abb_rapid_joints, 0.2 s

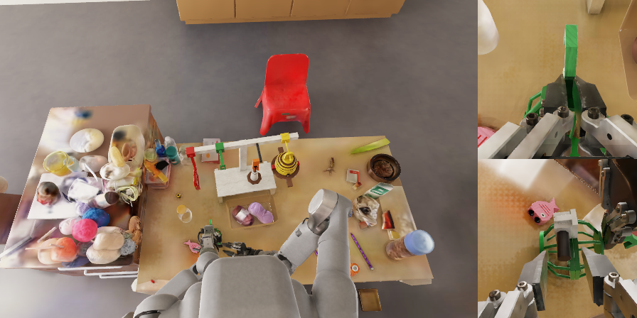R joints 9 72 -127 101 25 1 54, 272 80 100, 34 82 -46, 74 7 67, 34. L joints 70 -57 16 -113 -52 20 -58, 367 139 89, 67 5 -75, 8 -100 1, 8. Camera 32 10 1451, 46 -1 -89, -4 -100 -1
T_ROB_R: MoveAbsJ [9.1,71.7,-126.7,101.2,24.9,0.7,54.4], vmax, fine, tool0;
T_ROB_R: g_MoveTo 34.5;
T_ROB_L: MoveAbsJ [70.5,-57.4,15.8,-113.4,-51.6,20.0,-58.1], vmax, fine, tool0;
T_ROB_L: g_MoveTo 7.9;

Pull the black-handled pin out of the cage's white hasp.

T_ROB_R: MoveAbsJ [7.9,71.6,-124.9,100.0,25.2,0.5,53.3], vmax, fine, tool0;
T_ROB_R: g_MoveTo 33.8;
T_ROB_L: g_MoveTo 0.0;
